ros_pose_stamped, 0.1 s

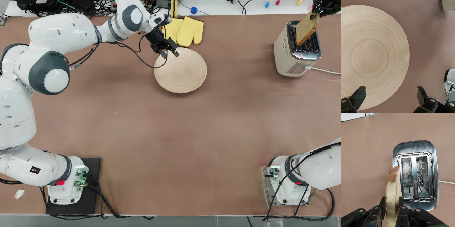R 624 -614 344, 8 8 -99, -11 -99 -9, 21. L 540 22 179, -32 -56 -76, -37 -67 64, 85. Camera -83 13 1041, 35 2 -94, 0 -100 -2
right_pose: {position: {x: 0.6243, y: -0.6137, z: 0.3435}, orientation: {x: -0.997, y: 0.058, z: -0.036, w: 0.043}}
right_gripper: {position: 0.0208}
left_pose: {position: {x: 0.5403, y: 0.0222, z: 0.1791}, orientation: {x: 0.910, y: -0.234, z: -0.088, w: 0.332}}
left_gripper: {position: 0.0854}

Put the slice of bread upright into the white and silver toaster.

right_pose: {position: {x: 0.6382, y: -0.6265, z: 0.3394}, orientation: {x: -0.999, y: 0.040, z: -0.014, w: 0.017}}
right_gripper: {position: 0.0200}
left_pose: {position: {x: 0.5402, y: 0.0222, z: 0.1791}, orientation: {x: 0.909, y: -0.234, z: -0.088, w: 0.332}}
left_gripper: {position: 0.0851}
